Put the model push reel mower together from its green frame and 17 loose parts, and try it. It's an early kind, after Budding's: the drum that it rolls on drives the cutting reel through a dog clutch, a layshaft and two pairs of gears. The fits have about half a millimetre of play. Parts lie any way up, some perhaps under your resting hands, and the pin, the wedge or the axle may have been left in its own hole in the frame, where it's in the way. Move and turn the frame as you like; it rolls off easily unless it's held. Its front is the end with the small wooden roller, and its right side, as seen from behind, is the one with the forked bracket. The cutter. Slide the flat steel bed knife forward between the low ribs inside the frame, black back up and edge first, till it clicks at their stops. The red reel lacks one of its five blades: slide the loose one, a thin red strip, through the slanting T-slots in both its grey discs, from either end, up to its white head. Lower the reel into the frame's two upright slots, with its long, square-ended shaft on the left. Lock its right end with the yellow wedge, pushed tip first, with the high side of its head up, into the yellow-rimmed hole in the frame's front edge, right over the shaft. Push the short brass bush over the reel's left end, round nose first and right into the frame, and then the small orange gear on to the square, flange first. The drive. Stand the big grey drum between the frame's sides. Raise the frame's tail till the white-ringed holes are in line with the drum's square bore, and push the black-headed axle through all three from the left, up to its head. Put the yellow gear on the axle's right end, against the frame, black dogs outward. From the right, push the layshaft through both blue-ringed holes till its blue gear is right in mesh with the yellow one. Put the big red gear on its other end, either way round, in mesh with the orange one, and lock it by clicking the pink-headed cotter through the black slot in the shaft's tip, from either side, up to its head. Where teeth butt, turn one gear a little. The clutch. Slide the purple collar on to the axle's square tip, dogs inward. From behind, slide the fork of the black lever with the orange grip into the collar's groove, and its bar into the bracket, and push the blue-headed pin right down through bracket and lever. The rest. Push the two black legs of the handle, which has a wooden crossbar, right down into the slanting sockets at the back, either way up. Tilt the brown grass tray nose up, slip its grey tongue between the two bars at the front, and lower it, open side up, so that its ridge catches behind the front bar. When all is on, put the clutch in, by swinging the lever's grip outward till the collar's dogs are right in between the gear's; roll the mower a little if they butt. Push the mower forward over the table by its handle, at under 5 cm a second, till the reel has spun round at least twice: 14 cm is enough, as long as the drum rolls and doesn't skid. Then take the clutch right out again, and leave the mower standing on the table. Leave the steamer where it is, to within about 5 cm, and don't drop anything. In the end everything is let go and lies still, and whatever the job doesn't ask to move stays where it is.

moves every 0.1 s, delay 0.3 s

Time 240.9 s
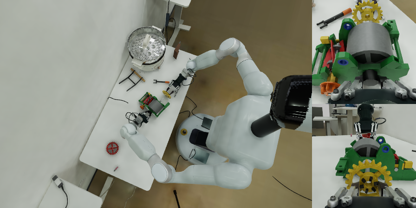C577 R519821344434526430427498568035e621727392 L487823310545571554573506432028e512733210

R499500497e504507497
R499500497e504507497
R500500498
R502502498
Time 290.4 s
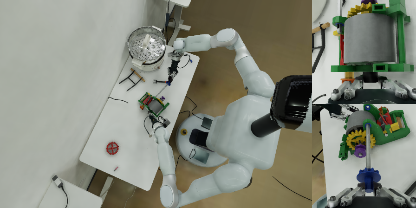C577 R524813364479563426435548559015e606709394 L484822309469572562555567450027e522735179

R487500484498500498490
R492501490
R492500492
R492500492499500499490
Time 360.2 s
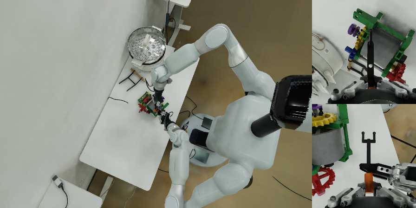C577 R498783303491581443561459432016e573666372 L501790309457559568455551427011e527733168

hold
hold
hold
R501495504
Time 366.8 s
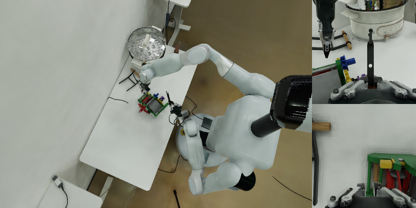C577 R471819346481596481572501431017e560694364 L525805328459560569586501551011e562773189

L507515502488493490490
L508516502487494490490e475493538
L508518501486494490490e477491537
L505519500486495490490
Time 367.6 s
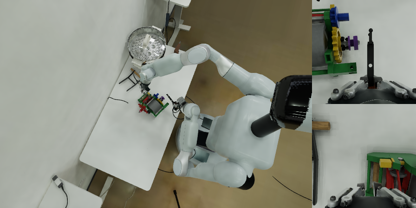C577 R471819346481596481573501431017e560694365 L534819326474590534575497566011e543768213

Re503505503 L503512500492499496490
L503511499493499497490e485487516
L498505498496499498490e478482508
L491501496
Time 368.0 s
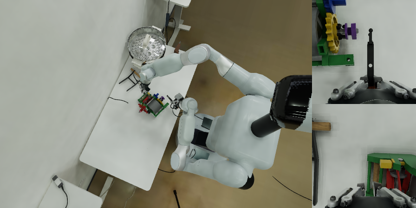C577 R471819346481596481573501431017e561695365 L537825326481595523573499568011e537764221

L491501494
L494502494e481483496
L494501494e476478498
L491499495499501501490
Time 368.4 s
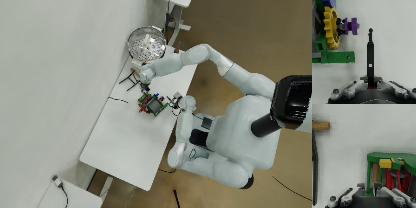C577 R471819345481596481573501431017e561695366 L535826325481596520573500569011e533759223

L496499497
Le495494501
Le495495501
L498500500
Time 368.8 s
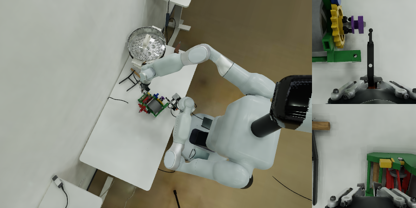C577 R471819346481596481573501431017e561695366 L534826323482596520573499568011e528755222

hold
hold
R499510498499501500500
R498517497
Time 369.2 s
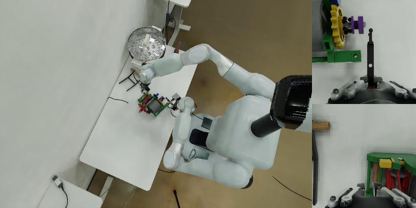C577 R471819346481596481572501431017e561697365 L534826323482596520573500568011e527754222

R499517496499501499500
R497513494
R496510495
R497509494
R497508495
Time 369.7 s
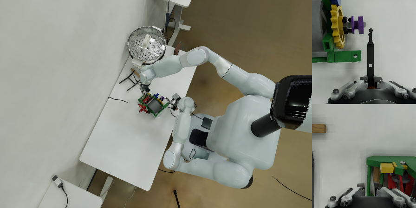C577 R471825346481596481571500430017e560700364 L534826323482596520573500568011e527754222

R497506496
R498505496
R497506496e501510499
R497507495e501512499
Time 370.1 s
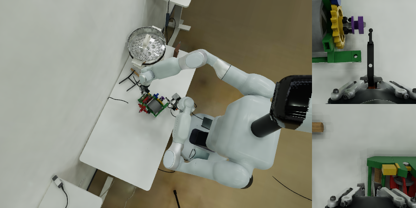C577 R470828345481596481571500430017e559704362 L534826323482596520573500568011e527754222

R498504495
R499501498
hold
hold
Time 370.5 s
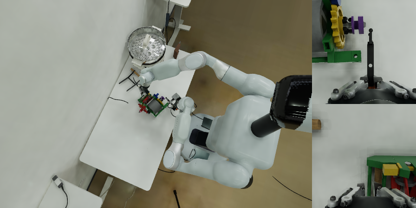C577 R470830344481596481571500430017e559706362 L534826323482596520573500568011e527754222

hold
R499500499500500500483
R500500499500500500483
R500500500500500500492
R500500500500500500495
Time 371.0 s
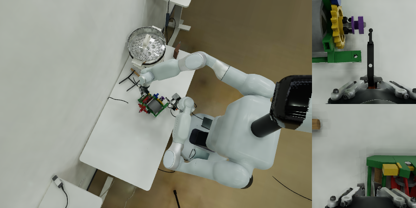C577 R469830344481596481571500430009e559707361 L534826323482596520573500568011e527754222

R500500500500500500495
R500500500500500500495
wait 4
L500501498502500496490
L500502496504499492490
L499502494504499491490e485484483
L503501496504500491490e482479485
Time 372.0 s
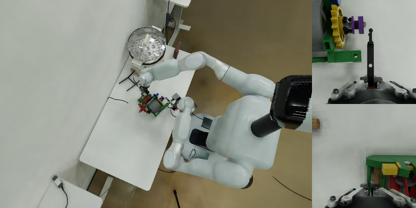C577 R469830344481596480571500430007e559707361 L534826323484597521573497568011e526753220

L496499496502500496490
L497499497
L500500498e487482502
L499500498e484477502
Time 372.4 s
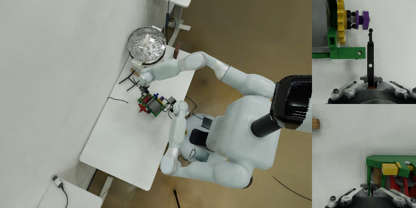C577 R469830344481596480571500430007e559707361 L533827321495597526571486569011e521748215

L496498498
L498497498
L499498498e492487502
L499498499e490484504
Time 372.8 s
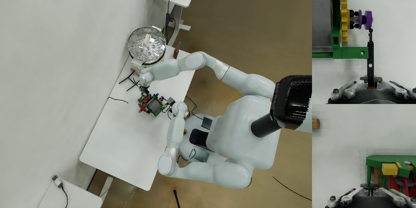C577 R469830344481596480571500430007e559707361 L533827321496596526571485568011e517742215

L498497499
L498498499
L499498499
L499498499e494489503
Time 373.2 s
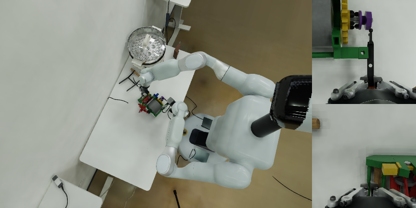C577 R469830344481596480571500430007e559707361 L533826320496596526571485568011e515738216

L500498499e493487504
L499498499
L499498500498501502490
L499499500497500504490
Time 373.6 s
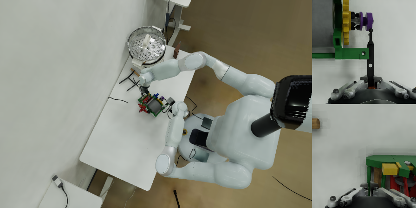C577 R469830344481596480571500430007e559707361 L533826320495597526571485569011e514736217

L500499500496500504490
L500499500496501504490e496490515
L499499501497501504490e496488515
L499499500497501504490
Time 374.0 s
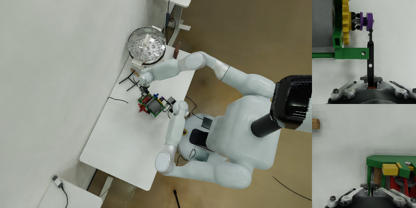C577 R469830344481596481571500430007e559707361 L532826319491597521572492569011e513734221

L499499500497500503490
L500499501496500503490
L499500501497500503490e498492515
L500500501498500503490e497490512
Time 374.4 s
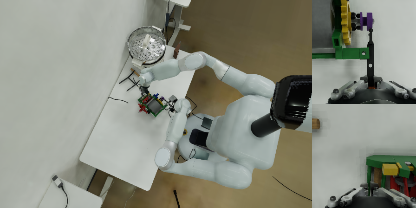C577 R469830344481596481571500430007e559707361 L532826319487598517572498569011e512731225

L499500500
L499500499
hold
hold
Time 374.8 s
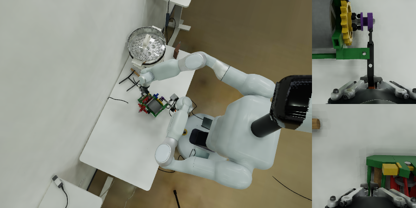C577 R469830344481596481571500430007e559707361 L532826319483598514572503569011e512729229

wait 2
L499500499
L498500498500501500490
L498500497
L497500496500502500490
L498500497e497493499
L498500498e498494501
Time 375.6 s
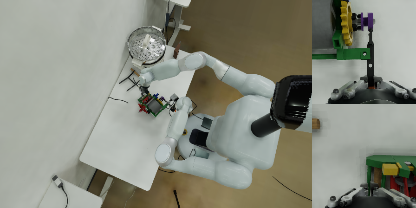C577 R469830344481596481571500430007e559707361 L531826318483598514573502569011e511729228

L498500499
hold
hold
L498500498
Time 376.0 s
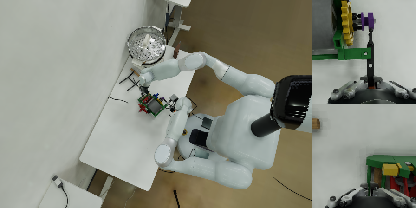C577 R469830344481596481571500430007e559707361 L531826318484598515574502567011e510727228

L496500496
L495500495499501500490
L494499494
L493500498
L493500501e498492503
L492500503e498492505
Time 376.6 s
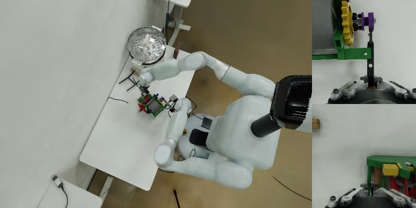C577 R469830344481596481571500430007e559707361 L531826317485598514575502566011e510727227

L490500504
L490500505
L491499506
L496499507
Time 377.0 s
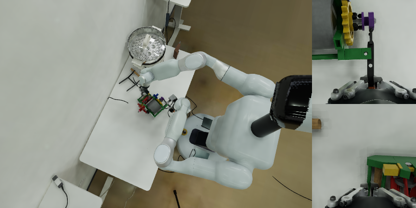C577 R469830344481596481571500430007e559707361 L529826317485598514575502566011e510725228

L498499507
L498499507
L498500507
L499500505
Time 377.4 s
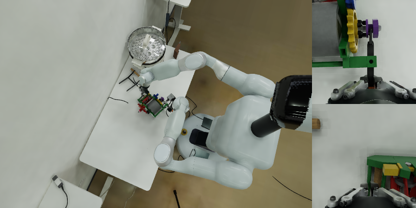C577 R469830344481596480571500430007e559707361 L526826319484598513574503567012e510724229

L501499503
L502499503
L502499503
L502499503
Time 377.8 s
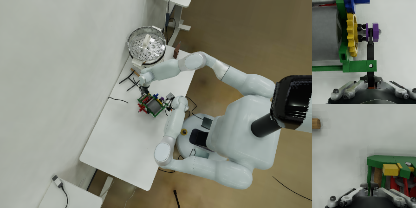C577 R469830344481596481571500430007e559707361 L525826320484598513574503567012e510724230

L502499503
L501499502
L501500502
hold
hold
hold
hold
L500500499
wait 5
L499500498
L499500498
L499500498
L499500497
L499500498
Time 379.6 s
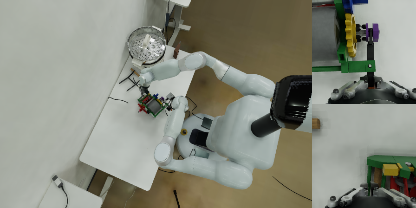C577 R469830344481596481571500430007e559707361 L525826320484598514574503567012e510724230

hold
hold
hold
L500500499
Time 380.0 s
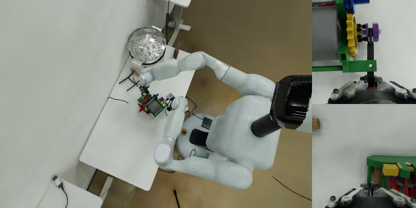C577 R469830343481596480571500430007e559707361 L525826319484598514574503567012e510724229

L501500499
hold
hold
hold
hold
R500500500500500500514 L501500499500500499518
R500500500500500500513 L500500500500500499518
R500500500500500500510 L500500500500500500514
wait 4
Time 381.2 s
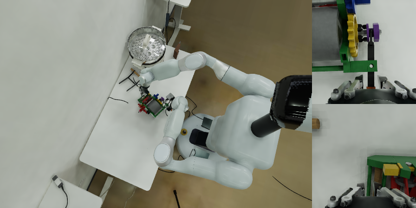C577 R469830343481596480571500430018e559706362 L525826319484598514574503567027e509724229

R501491502 L502495499
R503483504 L502489498
R505472507 L503479498
R506467509499501501500 L502473497
R511470512493507500500 L502482500
R517476514487512499500 L500493501
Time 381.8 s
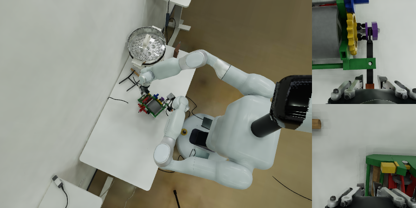C577 R471823344482596480572499430018e562701366 L527821318484598513574503567027e509722228

R520482516486514500500 Le498490504
R520483516486514500500 Le497488505
R519484514485513500500
R518485514485514501500
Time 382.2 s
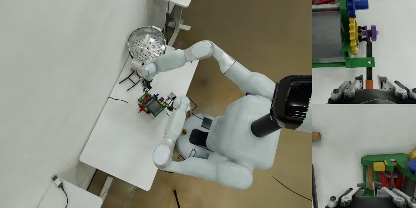C577 R478814349478592468560486421018e571697376 L527817318484598514574503567027e508720228

R518487513486514502500
R519488513486513502500
R518489513485513502500
R518490514485514502500
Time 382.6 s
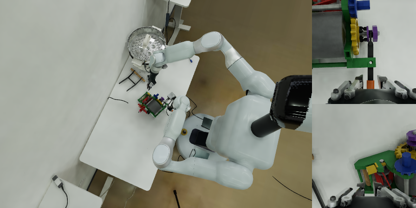C577 R484808353469583454544470416018e585698386 L527817318484598514574503567027e507718228

R518491513486514503500
R517492514486514504500 Le499494503
R517493513486513503500 Le499494503
R518495514486513503500
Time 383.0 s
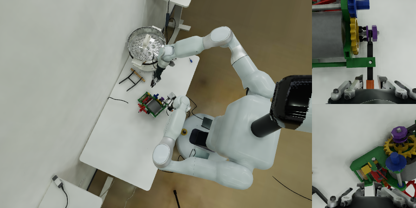C577 R490804357458573446532456416018e598700393 L527817318484598514574503567027e507717229

R516494513486513504500
R518496514487514504500
R517495513487514505500
R518496513486513505500
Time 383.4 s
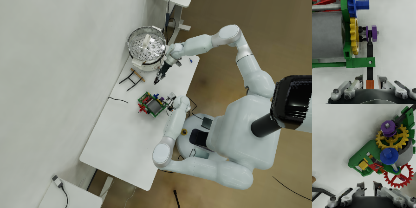C577 R495800362443558442519440422018e611703396 L527817318484598514574503567027e507716229

R518496513486513504500
R517497514487513504500
R517496514487513505500
R517497514487513505500
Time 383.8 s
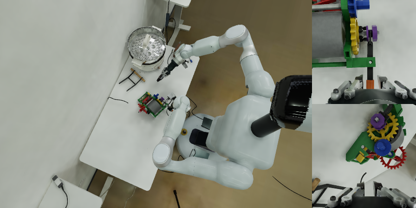C577 R501797367428542444510427433018e622706398 L527817318484598514574503567027e507716229

R518498513487513505500
R518498513487513505500
R518498513487513505500
R518498513488513506500
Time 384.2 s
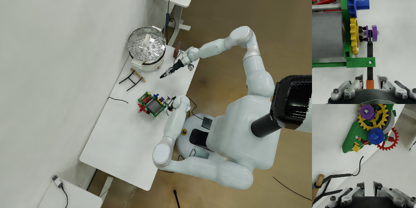C577 R506794373415525453505416446018e630709398 L527817318484598514574503567027e507716229

R518498513488513506500
R518499513487513505500
R517500512488512505500
R515501509490509504500
